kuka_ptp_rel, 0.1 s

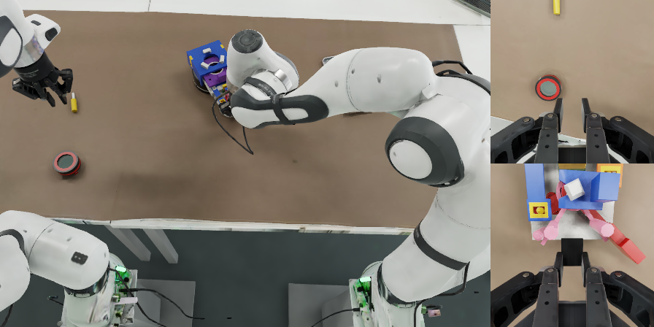R joints 22 18 22 -114 -15 137 25, 465 24 68, 12 4 -99, 48 -88 2, 24. L joints -21 -37 23 -140 14 106 -19, 366 476 245, 0 0 -100, 28 -96 0, 26. Camera -181 9 1031, 44 0 -90, 3 -100 2

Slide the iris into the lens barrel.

R: PTP_REL {A1 0.05, A2 0.29, A3 -0.05, A4 0.44, A5 -0.06, A6 -0.16, A7 -0.03}
R: GRIP(0.5)
L: GRIP(25.1)
